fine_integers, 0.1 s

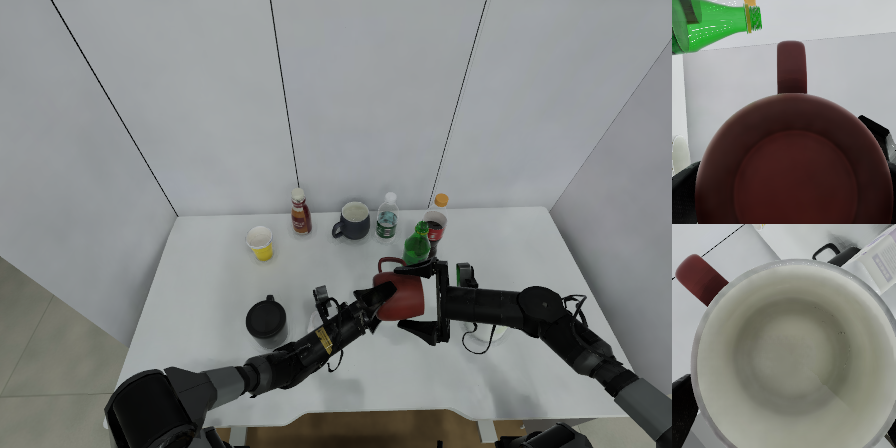R 230 -52 258, 31 89 -33, -64 -7 -77, 99. L 240 -25 238, 50 -85 16, -15 9 98, 93. Camera -63 68 844, 63 0 -78, -2 -100 -2
23009,-5216,25789,-17020,8769,1931,9945,24044,-2454,23812,13953,3227,5103,9288

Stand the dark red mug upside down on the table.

22774,-7239,26390,-16980,8953,1649,9977,23298,1084,24457,14438,3215,5806,8148
